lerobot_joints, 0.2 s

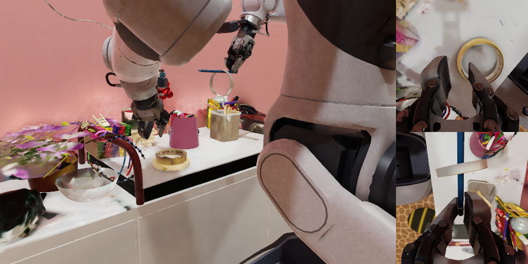R joints -18 -45 13 -101 -8 -36 72, 400 -70 248, -1 46 -89, 100 3 0, 7. L joints 100 -49 -76 -105 56 -31 -47, 366 237 86, 37 -44 -82, -76 -65 0, 25. Camera -312 627 279, 76 -60 -24, -61 -79 1
{"right_j1.pos": -17.9, "right_j2.pos": -45.4, "right_j3.pos": 13.2, "right_j4.pos": -100.9, "right_j5.pos": -8.3, "right_j6.pos": -35.8, "right_j7.pos": 72.1, "right_grip.pos": 5, "left_j1.pos": 99.7, "left_j2.pos": -48.8, "left_j3.pos": -75.6, "left_j4.pos": -105.5, "left_j5.pos": 55.8, "left_j6.pos": -30.8, "left_j7.pos": -46.8, "left_grip.pos": 20}

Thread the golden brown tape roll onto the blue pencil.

{"right_j1.pos": -17.1, "right_j2.pos": -44.1, "right_j3.pos": 13.1, "right_j4.pos": -101.8, "right_j5.pos": -8.2, "right_j6.pos": -35.6, "right_j7.pos": 71.6, "right_grip.pos": 0, "left_j1.pos": 99.5, "left_j2.pos": -49.1, "left_j3.pos": -75.3, "left_j4.pos": -105.0, "left_j5.pos": 56.2, "left_j6.pos": -31.0, "left_j7.pos": -46.4, "left_grip.pos": 21}
